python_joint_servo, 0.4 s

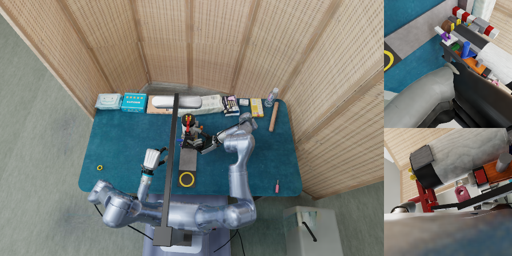R joints 106 -75 115 64 -108 -93 -294, 397 -23 307, 54 84 9, -30 29 -91, 89, tips -13 79 140, -20 154 147, -29 85 92, -45 83 82, -60 78 70. L joints -24 -108 6 -94 93 106 36, 322 109 217, 51 -68 -52, 70 -2 71, 29, tips -2 93 115, 16 118 144, 19 65 66, 34 65 59, 50 71 53. Camera -83 -48 1322, 46 2 -89, 5 -100 0
right.servo_j([1.844, -1.307, 2.004, 1.119, -1.890, -1.621, -5.129])
right.gripper.move(0.089)
right.move_thumb(-0.013, 0.079, 0.140)
right.move_index(-0.020, 0.154, 0.147)
right.move_middle(-0.029, 0.085, 0.092)
right.move_ring(-0.045, 0.083, 0.082)
right.move_little(-0.060, 0.078, 0.070)
left.servo_j([-0.421, -1.882, 0.104, -1.639, 1.623, 1.842, 0.633])
left.gripper.move(0.029)
left.move_thumb(-0.002, 0.093, 0.115)
left.move_index(0.016, 0.118, 0.144)
left.move_middle(0.019, 0.065, 0.066)
left.move_ring(0.034, 0.065, 0.059)
left.move_little(0.050, 0.071, 0.053)

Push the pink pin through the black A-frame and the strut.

right.servo_j([1.869, -1.296, 1.998, 1.205, -1.893, -1.600, -5.187])
right.gripper.move(0.095)
right.move_thumb(-0.014, 0.080, 0.140)
right.move_index(-0.020, 0.153, 0.147)
left.gripper.move(0.035)
